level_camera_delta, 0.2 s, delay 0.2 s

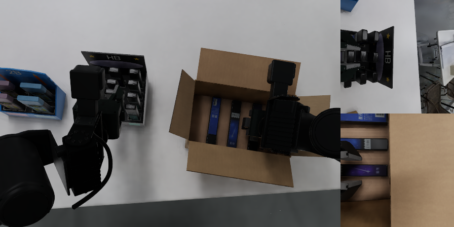R 207 769 156, 3 98 18, 99 0 -17, 35. L -122 655 202, 5 70 71, 100 0 -7, 23. Camera 803, 0 97 24, 100 0 0

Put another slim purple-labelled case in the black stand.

R499511500500500500497 L499511499500500500490
